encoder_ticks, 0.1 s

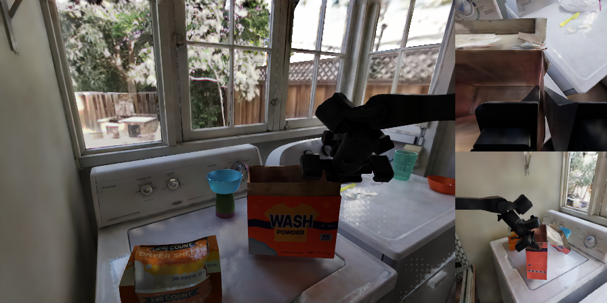R joints 2 96 86 -48 22 29, 420 -54 224, 50 -37 -79, -56 -83 3, 1. Camera 86 418 462, 85 -43 -30, -45 -89 0
2065,3138,3023,1503,2301,2373,1

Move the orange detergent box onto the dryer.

2063,3136,3021,1505,2300,2374,0
